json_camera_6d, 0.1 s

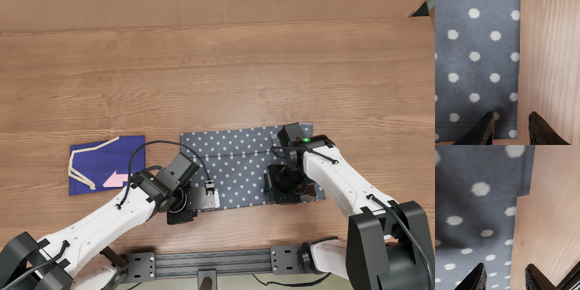R 139 141 781, -32 53 79, 12 84 -52, 29. L -66 170 775, 34 38 86, 11 89 -43, 29. Camera 828, 0 -30 -95
{"right": {"position": [0.139, 0.141, 0.781], "rotation": [0.941, 0.074, 0.330, 0.117, 0.844, -0.523], "gripper": 0.029}, "left": {"position": [-0.066, 0.170, 0.775], "rotation": [0.933, -0.242, -0.268, 0.108, 0.895, -0.433], "gripper": 0.029}}

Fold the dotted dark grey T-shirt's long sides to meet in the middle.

{"right": {"position": [0.137, 0.155, 0.794], "rotation": [0.944, 0.095, 0.315, 0.099, 0.832, -0.545], "gripper": 0.028}, "left": {"position": [-0.063, 0.176, 0.789], "rotation": [0.934, -0.252, -0.255, 0.122, 0.893, -0.434], "gripper": 0.028}}
